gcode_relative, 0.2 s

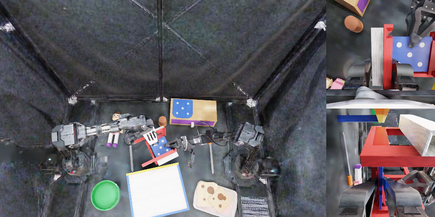R 84 -30 146, -21 98 -1, 0 1 100, 5. L 133 39 181, 8 -15 -99, -89 -45 0, 29. Camera -231 -23 1260, 43 1 -90, 2 -100 0

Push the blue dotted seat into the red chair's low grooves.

T1 G91 G1 X-3.7 Y7.2 Z0.2 A0.0 B0.0 C0.0 S0.0
T2 G91 G1 X0.0 Y0.0 Z0.0 A0.0 B0.0 C0.0 S0.0
